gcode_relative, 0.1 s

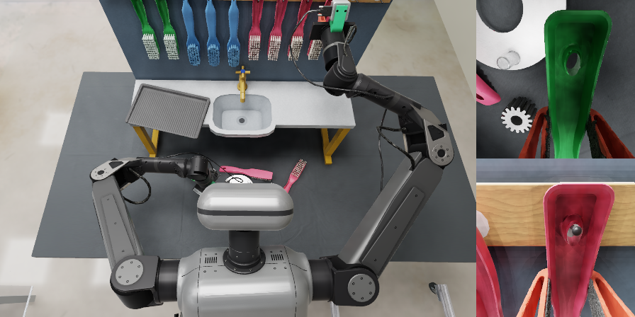R 671 -239 606, 100 -2 -1, -2 -100 1, 26. L 349 114 81, 6 -10 -99, -79 60 -11, 25. Camera -17 24 1172, 41 -2 -91, -2 -100 1

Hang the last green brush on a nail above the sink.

T1 G91 G1 X-0.9 Y-0.2 Z0.7 A0.0 B0.0 C0.0 S46.5
T2 G91 G1 X4.7 Y8.7 Z23.0 A-3.5 B-2.0 C4.0 S0.0
